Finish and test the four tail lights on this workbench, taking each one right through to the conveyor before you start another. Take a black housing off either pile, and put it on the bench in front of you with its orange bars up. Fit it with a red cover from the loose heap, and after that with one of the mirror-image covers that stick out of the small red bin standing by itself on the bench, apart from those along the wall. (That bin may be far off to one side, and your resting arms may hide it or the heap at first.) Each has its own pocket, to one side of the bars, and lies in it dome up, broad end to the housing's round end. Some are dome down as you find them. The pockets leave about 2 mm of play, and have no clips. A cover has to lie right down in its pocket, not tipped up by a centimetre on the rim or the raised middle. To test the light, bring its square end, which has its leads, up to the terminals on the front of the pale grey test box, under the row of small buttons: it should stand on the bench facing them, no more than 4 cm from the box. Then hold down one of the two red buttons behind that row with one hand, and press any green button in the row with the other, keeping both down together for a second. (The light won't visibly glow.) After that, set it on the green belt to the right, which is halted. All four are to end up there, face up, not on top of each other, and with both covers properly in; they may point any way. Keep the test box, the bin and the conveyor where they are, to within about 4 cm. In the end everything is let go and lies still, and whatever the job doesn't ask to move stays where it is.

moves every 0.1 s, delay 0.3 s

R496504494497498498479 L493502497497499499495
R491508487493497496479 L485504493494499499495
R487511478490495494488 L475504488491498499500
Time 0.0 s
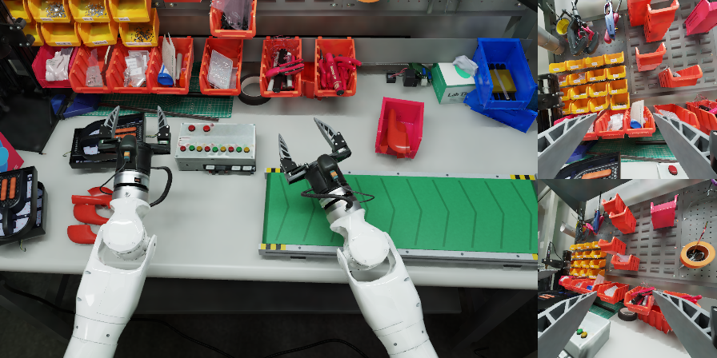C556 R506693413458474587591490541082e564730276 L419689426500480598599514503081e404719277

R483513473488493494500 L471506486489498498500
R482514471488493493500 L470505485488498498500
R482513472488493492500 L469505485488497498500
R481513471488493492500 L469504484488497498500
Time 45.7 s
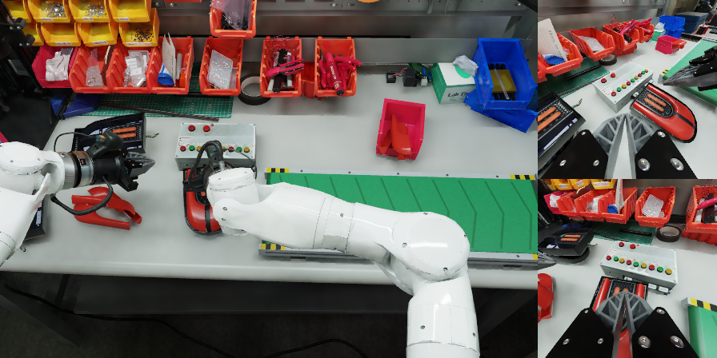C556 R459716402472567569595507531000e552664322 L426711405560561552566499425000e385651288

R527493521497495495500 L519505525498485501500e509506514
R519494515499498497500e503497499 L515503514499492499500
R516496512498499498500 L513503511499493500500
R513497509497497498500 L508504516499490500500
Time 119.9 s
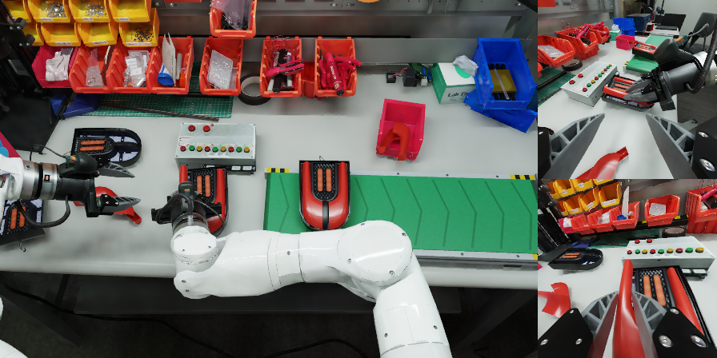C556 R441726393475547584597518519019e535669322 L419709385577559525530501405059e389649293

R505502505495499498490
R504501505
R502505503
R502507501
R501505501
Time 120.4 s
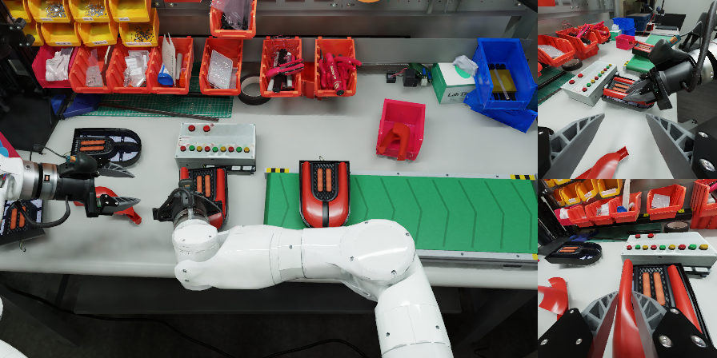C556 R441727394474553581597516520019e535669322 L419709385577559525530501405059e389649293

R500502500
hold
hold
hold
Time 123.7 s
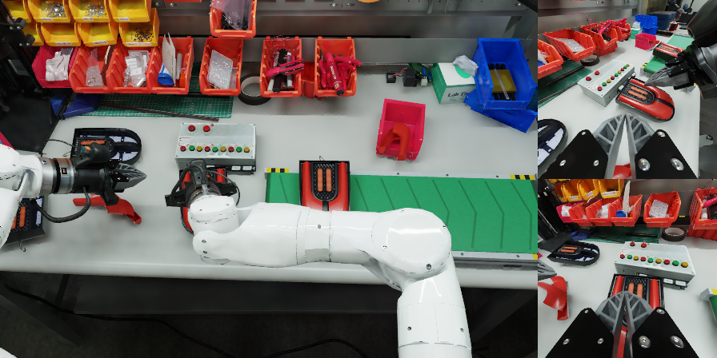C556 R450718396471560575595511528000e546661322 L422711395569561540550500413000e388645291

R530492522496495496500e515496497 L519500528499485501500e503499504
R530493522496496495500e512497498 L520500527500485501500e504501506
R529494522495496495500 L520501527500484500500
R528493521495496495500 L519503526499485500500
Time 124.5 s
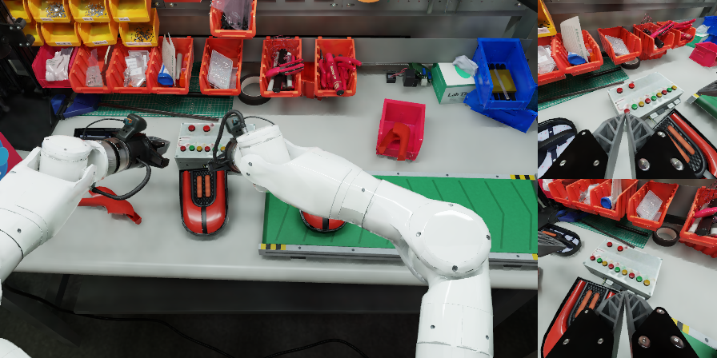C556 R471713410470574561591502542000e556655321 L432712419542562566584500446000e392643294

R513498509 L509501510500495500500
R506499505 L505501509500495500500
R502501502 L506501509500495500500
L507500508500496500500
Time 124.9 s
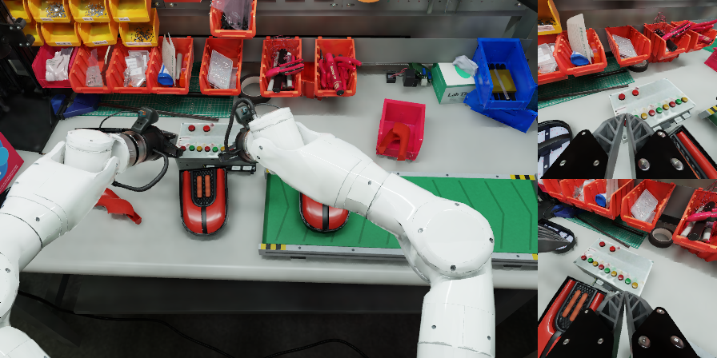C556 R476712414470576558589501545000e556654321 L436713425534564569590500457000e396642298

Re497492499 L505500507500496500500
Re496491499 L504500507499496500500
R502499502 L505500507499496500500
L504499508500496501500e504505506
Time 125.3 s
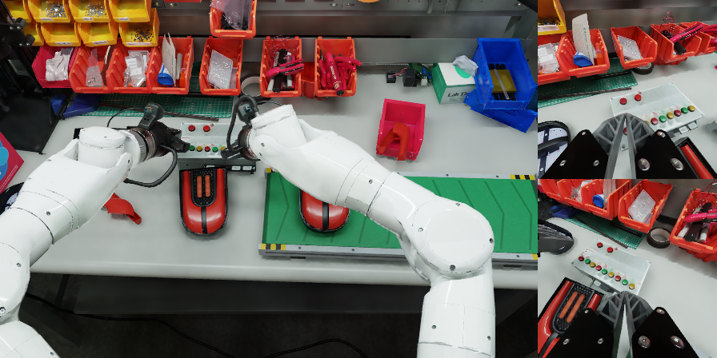C556 R477712415470576557589501545000e556653320 L437713428529564572593500463000e399642301

L503500505e501505503
L503500502
hold
hold
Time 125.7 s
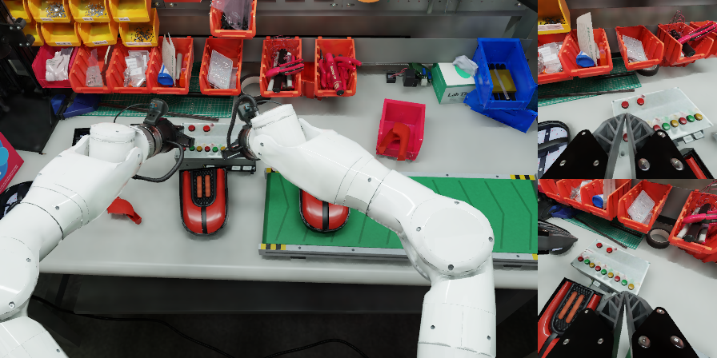C556 R477712415471576558589500545000e556651320 L438714430524565573595501468000e401643303

hold
hold
hold
R497507505 L503509511
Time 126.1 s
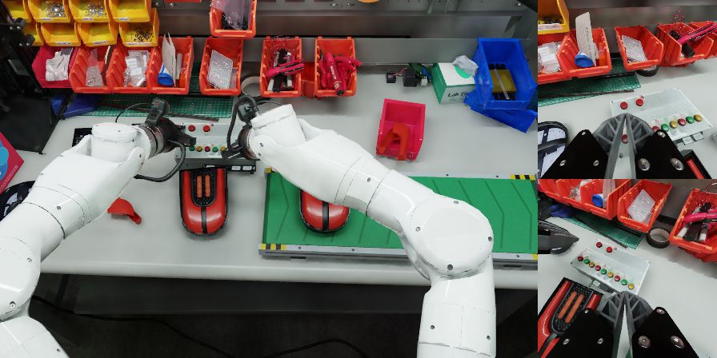C556 R477712415471576558589500545000e555651320 L438714431524565573595500468000e402644304

R495513511 L506519522
R494519513 L508525526
R495518512 L506524524
R496513508 L503515516
R496513509 L501512507
R496514511 L500509502
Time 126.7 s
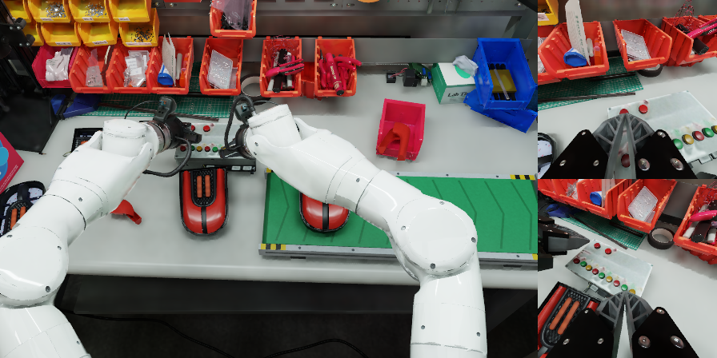C556 R475716419471576558589500545000e551654321 L440720439524565573595501468000e407649310

R497513507 L501508500
R500511503 L501509500
R500510500e495500500 L501512499
R501510500e496499500 L502514498
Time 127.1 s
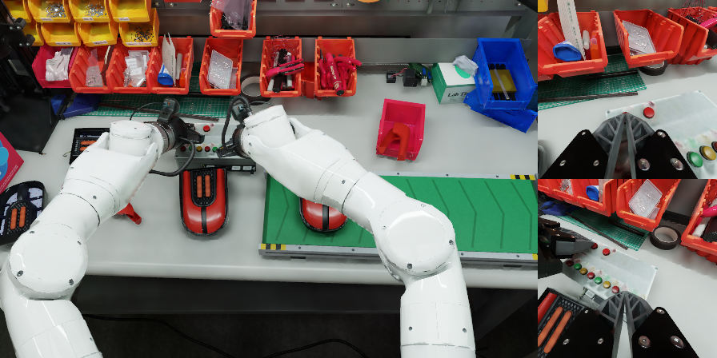C556 R473720423471576558589500545000e546656322 L441725442524564573595501469000e411653313

R501508500 L502512496
R500507500 L501512495
R500509499 L501512495
R501511499 L501512494
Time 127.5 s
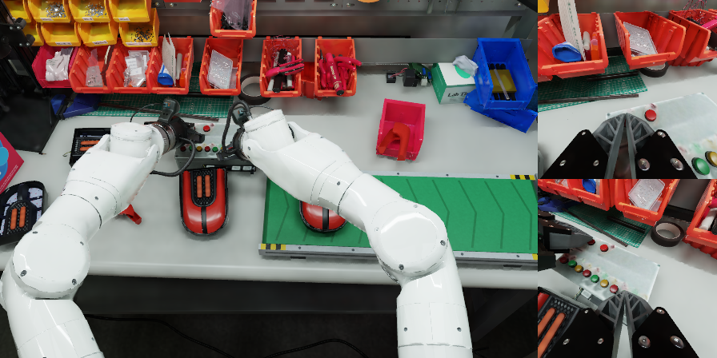C556 R473724423471576558589500545000e544657322 L441726443524563574595501469000e412654313

R501512498 L501512494
R501510498 L501512494
R502509497 L501512494
R502509496 L501512494
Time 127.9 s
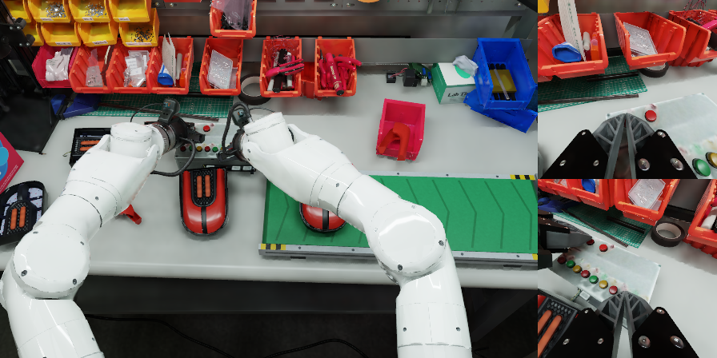C556 R472725424470575559590500544000e544658322 L441726443524563574595501469000e412654313

R502509496 L501512494
R502509496 L501512494
R502509496 L501512494
R502509496 L501512494
R502509496 L501512494
R502509496 L501512494
R502509496 L501512494
R502509496 L501512494
R502509496 L501512494
R502509496 L501512494
R502509496 L501512494
R502509496 L501512494
R502509496 L501512494
R502509496 L501512494
R502509496 L501512494
R502501496498499498540 L501504494498501500540
R502493496498499498540 L501495494498501500540
R499483491497501502540 L501485489498503500540
R499475488496504505520 L499475487500505500521
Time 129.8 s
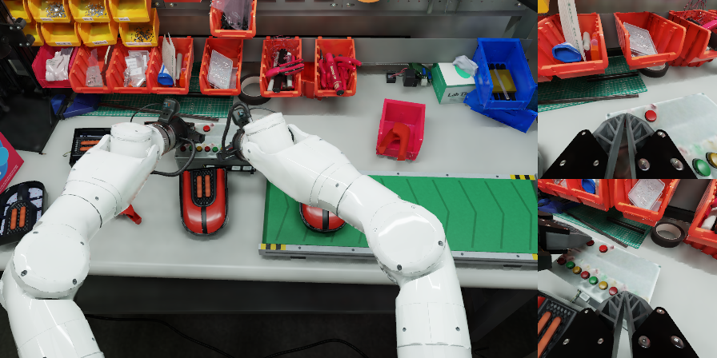C556 R473725424471575559590500544005e544657322 L441726443524563574595501469005e411654313

R498484479493505510507 L493478479501507500508
R497496472491506513500 L492487471500509500500
R499505469490507513500 L491494467500511499500
R497506467490507513500 L492495467500511499500e471498476
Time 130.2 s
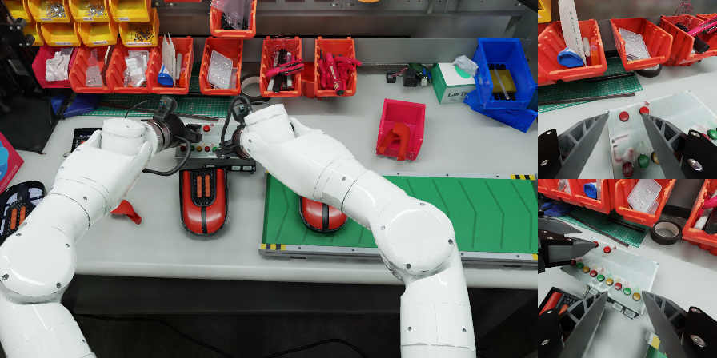C556 R472719420469578555591507541050e547655322 L440720438527564572593500464049e407650310

R496506467489507513500 L490497467500510499500e472500476
R497506467489507514500 L494494468500511498500
R498506468490508514500 L493494468501511499500
R499507467490508513500 L491495468501510500500
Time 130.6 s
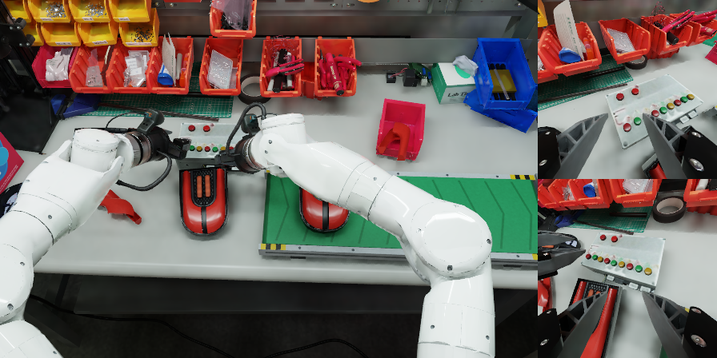C556 R471720408460578548591529529050e558656320 L437718425538564567587501450049e397647301

R497507467490507512500e526520492 L492496467500510499500
R497506469490506512500e524522491 L492495467500511499500
R498504481494503508500 L491496467501511499500
R501502493498501502500 L491495468501510499500e484508478
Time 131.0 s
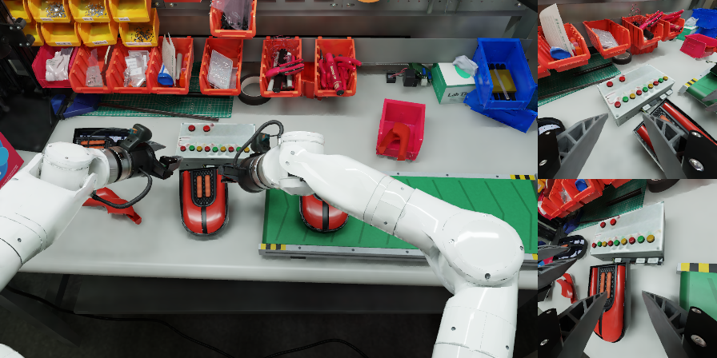C556 R470721395450576542586549513050e568660318 L434716412548563560578500438049e389646292

L492496468500510499500e485510479
L493494469500510498500
L497495482501506499500
L496496484501505499500
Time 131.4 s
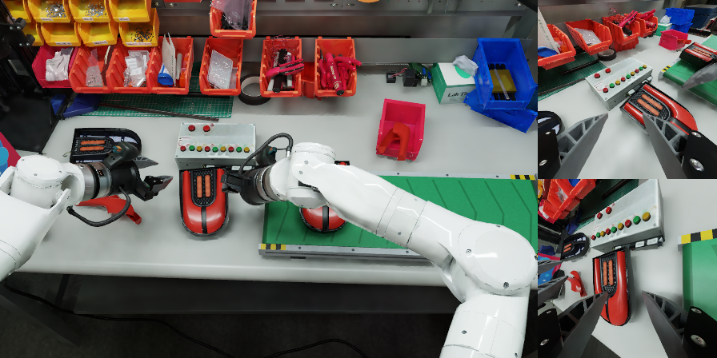C556 R470723389446574539582557505050e573665316 L430716399557563552567500426049e383648283

Re501508500 L497497480500507500500
Re501508500 L494497481500506500500
L498497488501504499500
L499498490501504499500
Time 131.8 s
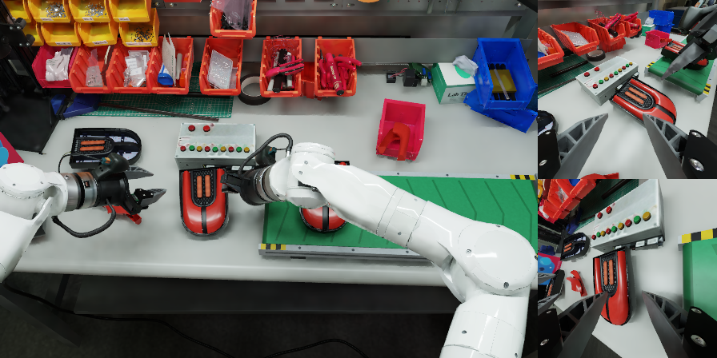C556 R469723389446575539582557505050e573665316 L428714390563562546559500420049e380650278

L499499489500504500500
L498498491500503500500
L498498492
L498499492500503499500
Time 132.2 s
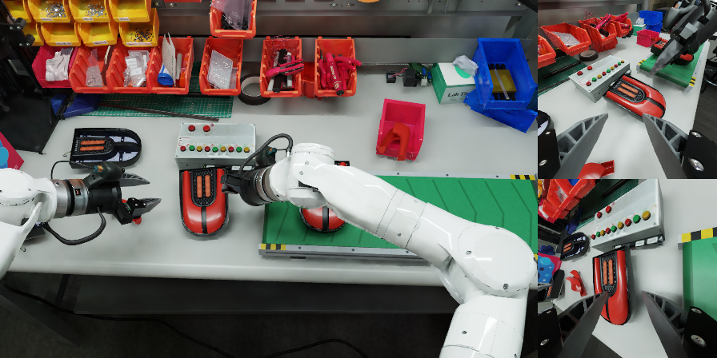C556 R469723389446575539582557505050e573666316 L427714385566562542554500416049e378651275

L499499491500503499500
L497500493500502500500
L499500494
Re500506500 L501499497
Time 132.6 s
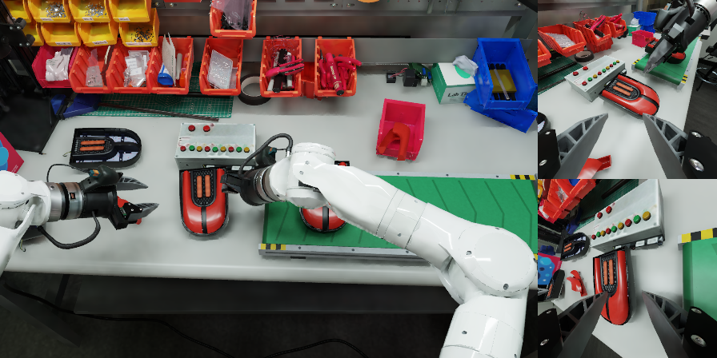C556 R469723389446575539582557505050e573667316 L427713382568562540551500414049e378651273

Re500506500
hold
hold
hold
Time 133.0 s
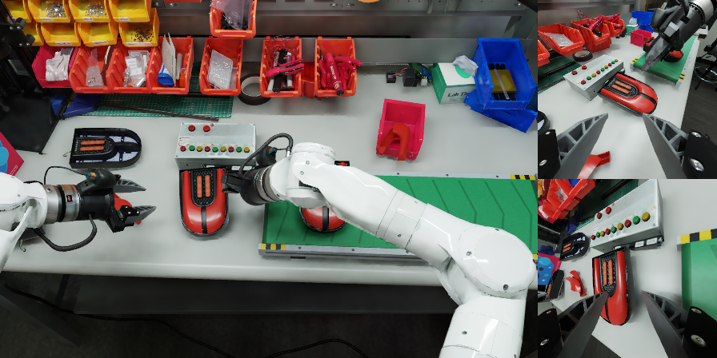C556 R470723389446575539582557505050e573667316 L426713380568562539550500413049e377652273

hold
hold
hold
hold
hold
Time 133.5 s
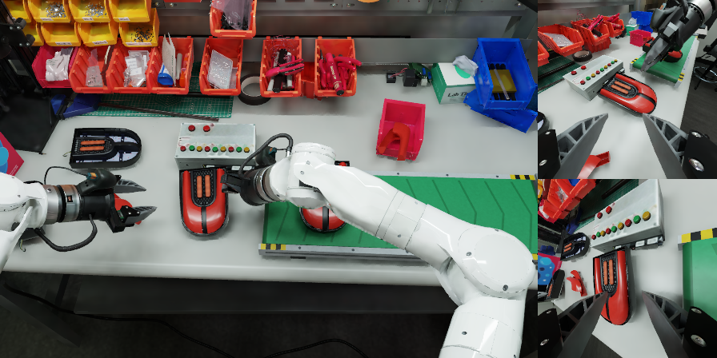C556 R469723389446574539582557505050e573668316 L426713380568562539550500413049e377652272

R495508504
R491513507500501500500
R493512505
R494510505
R494510506
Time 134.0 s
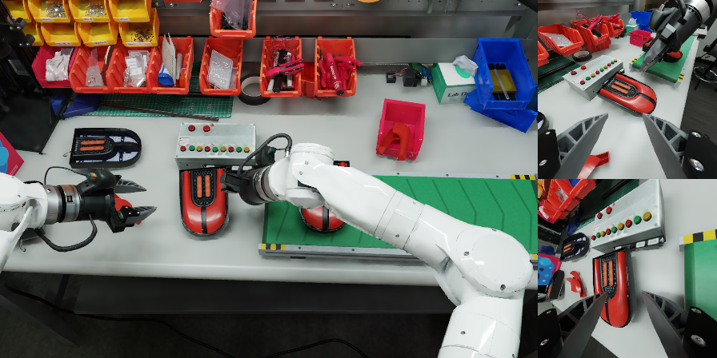C556 R468724390446574539582557505050e572669317 L426713380568562539550500413049e377652272

R494511505
R495509504
R496507504
R496506503
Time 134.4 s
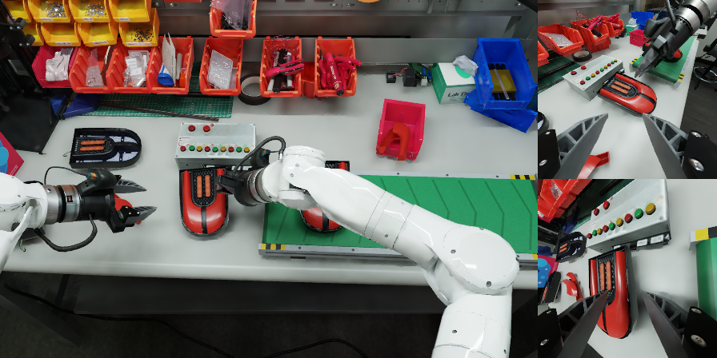C556 R466728392446574539582557505050e569670318 L426713380568562539550500413049e377652272

R496507503
R496507503
R497505502
R499502502
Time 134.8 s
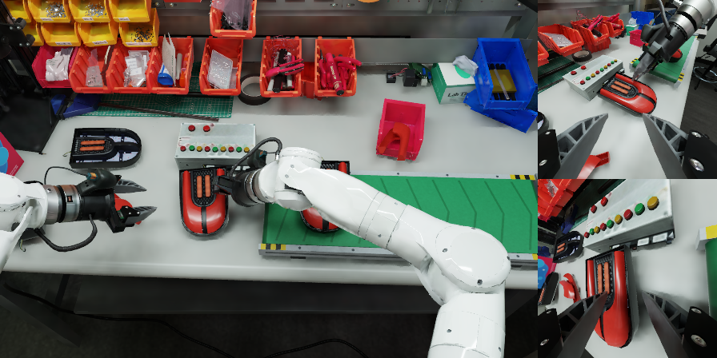C556 R464730393446574539582557505050e567671319 L426713380568562539550500413049e377652272

hold
hold
hold
hold
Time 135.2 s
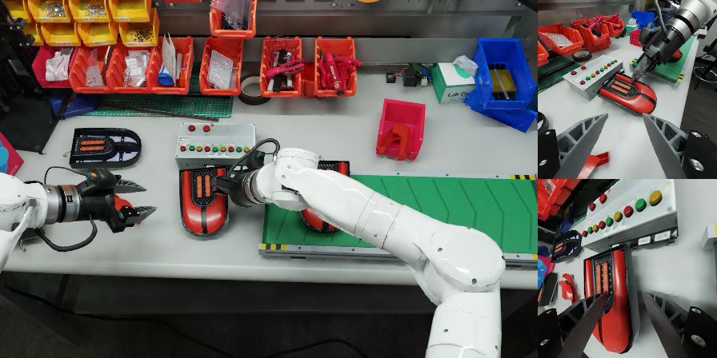C556 R463732394446575539582557504050e566672319 L426713380568562539550500413049e377652272

R500501500500500500463
R500501500500500500463
R500500500500500500476
R501501500500500500488
R501501500500500500488
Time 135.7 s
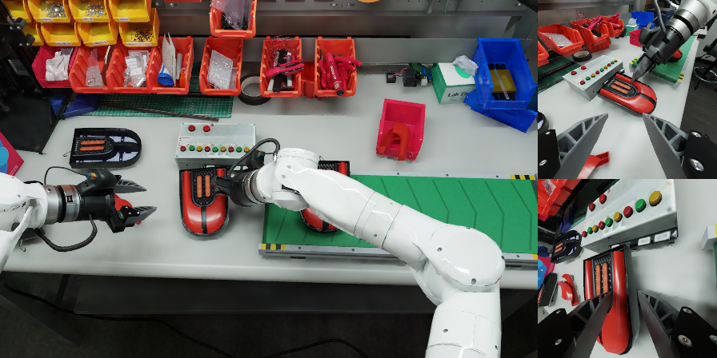C556 R463732394446574539582557504032e565672319 L426713380568562539550500413049e377652272

R500501499500500500488
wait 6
R500493498 L496501505500501505511
R500484497 L492502509500502509511
R500470497 L487502515501502514506
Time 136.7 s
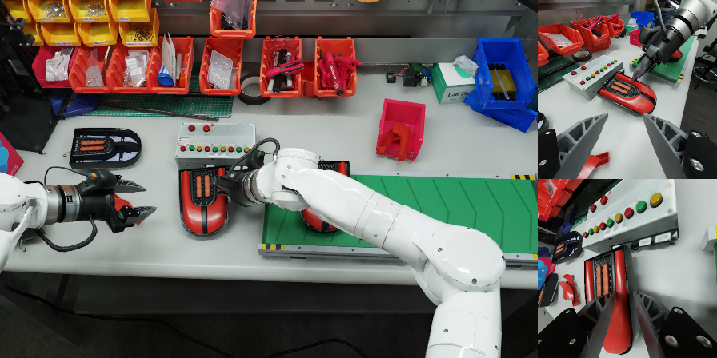C556 R463731394446574539582558505025e566672319 L426713380568562539550500413049e377651273

R499457499 L483504518501502518500
R500451501 L483503519501502519500
R501452502 L484502520501502519500
R507455502e505493498 L483503520501502519500
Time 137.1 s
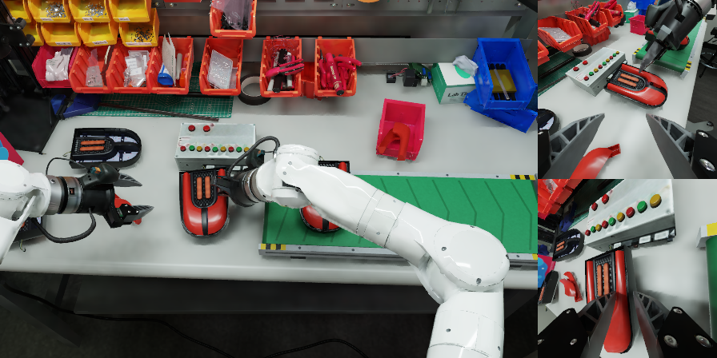C556 R464727392447576538583556504024e566670319 L422714383560571537546508412060e380648277

R513457502503500500490e507495497 L483503519501502519500
R521465502504498499490 L483503519501502519500
R528473500505495497490 L483503519501502519500
R534479501505495496490 L483503519501502519500e517494518
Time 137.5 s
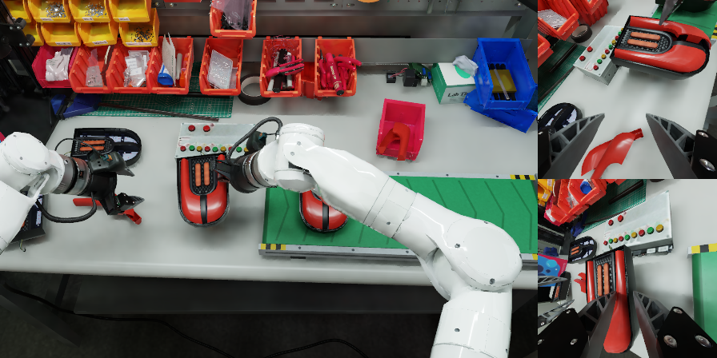C556 R466712391447576538583556504024e569665318 L416716390540584536539520410060e386641285

R535482501505495496490 L483505518501502519500e517496518
R535485500505496497490e521503489 L487504519501502518500
R536485500505497497490e521504488 L486504519501502519500
R535488499503497498490 L483505518501502519500
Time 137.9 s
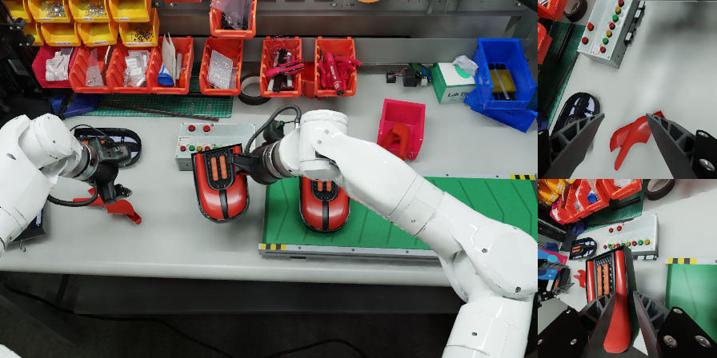C556 R478705390449577538586550513024e576663315 L408717398516592536529531409060e393637292

R536489500502497497490 L483505518500503519500
R536489500502499498490 L483505518500502519500
R536488500502500499490 L484505518501502519500
R536490499501500499490 L484505517501502518500
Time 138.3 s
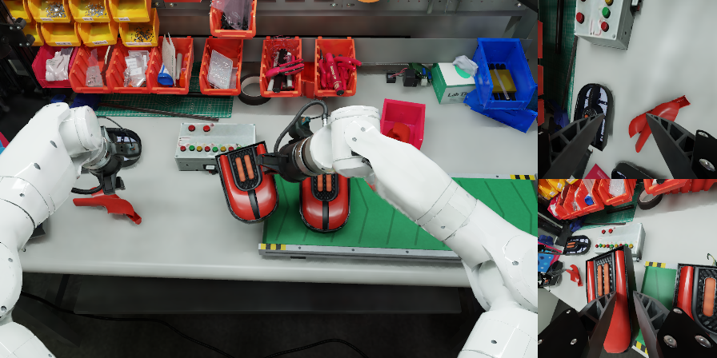C556 R493703389451579538587544520024e584663310 L402719405493593537516538409060e401635299

R536490500 L485505516500502517500
R536490500501501500490 L491503510500501510500
R536490500500502500490 L497502504500500503500
R535490499500503501490 L498500501
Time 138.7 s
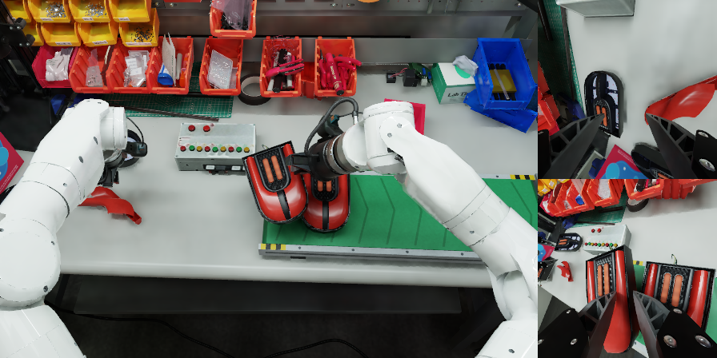C556 R507702388454580538589541522024e591663305 L395720412471588538503541409060e410635306

R537490500500504501490
R538490500500504502490
R537490500500505503490
R538491500500506504490e514494480
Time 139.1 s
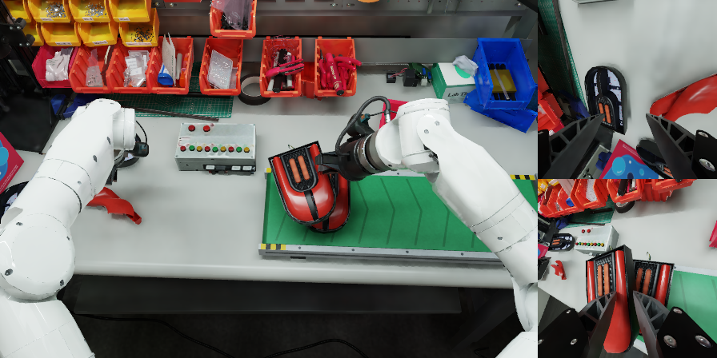C556 R522702387455581537590540519024e597663299 L394721413466586538500541409060e413637308

R537492500499506505490e513493480
R539494501499507505490
R538494501500508506490
R539496500500508506490
